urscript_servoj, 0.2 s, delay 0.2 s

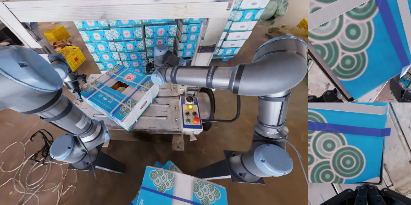R joints -34 -121 -80 -62 86 -10, 526 31 138, 12 5 -99, 91 -41 9, 0. L joints -54 -87 -122 -71 96 91, 363 607 133, -20 -1 -98, -82 -55 18, 88. Camera -115 3 757, 59 7 -80, 7 -100 -4
servoj([-0.5902, -2.1199, -1.4026, -1.0854, 1.4967, -0.1787]) # right
rq_move(255) # right
servoj([-0.9445, -1.5122, -2.1291, -1.2439, 1.6826, 1.5944]) # left
rq_move(0) # left

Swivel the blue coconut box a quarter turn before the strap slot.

servoj([-0.5906, -2.1226, -1.4050, -1.0736, 1.4908, -0.1814]) # right
servoj([-0.9381, -1.4949, -2.1428, -1.2462, 1.6824, 1.5906]) # left
